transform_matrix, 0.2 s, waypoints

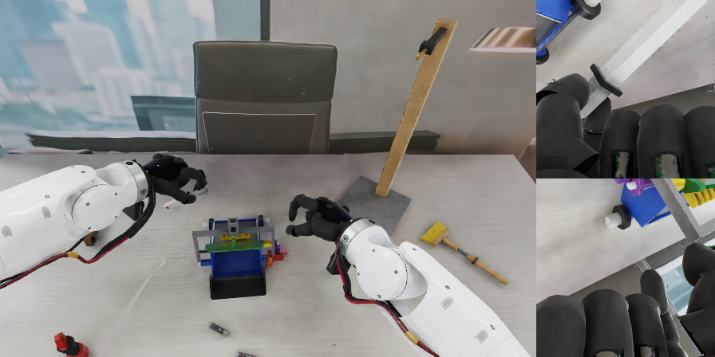R 494 -72 133, 9 90 -43, -96 19 20, 23, tips -17 -131 191, -8 -160 191, -19 -117 104, -8 -115 99, 5 -116 88. L 575 136 133, -8 -56 -82, 99 -11 -2, 10, tips -10 147 195, -8 159 187, -13 122 113, 1 121 103, 13 122 90. Camera 90 -16 695, 69 -1 -73, -2 -100 0
right matrix: -0.261 -0.961 0.089 0.494 -0.396 0.191 0.898 -0.072 -0.880 0.199 -0.430 0.133; gripper: 0.023; thumb: -0.017 -0.131 0.191; index: -0.008 -0.160 0.191; middle: -0.019 -0.117 0.104; ring: -0.008 -0.115 0.099; little: 0.005 -0.116 0.088
left matrix: 0.085 0.993 -0.078 0.575 0.818 -0.115 -0.564 0.136 -0.569 -0.016 -0.822 0.133; gripper: 0.010; thumb: -0.010 0.147 0.195; index: -0.008 0.159 0.187; middle: -0.013 0.122 0.113; ring: 0.001 0.121 0.103; little: 0.013 0.122 0.090

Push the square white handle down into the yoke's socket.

right matrix: -0.306 -0.933 0.189 0.485 -0.254 0.271 0.928 -0.068 -0.918 0.236 -0.320 0.142; gripper: 0.026; thumb: -0.016 -0.132 0.191; ring: -0.009 -0.115 0.098
left matrix: 0.032 0.997 -0.073 0.565 0.722 -0.074 -0.688 0.122 -0.691 -0.031 -0.722 0.158; gripper: 0.000; thumb: -0.011 0.147 0.195; index: -0.009 0.159 0.188
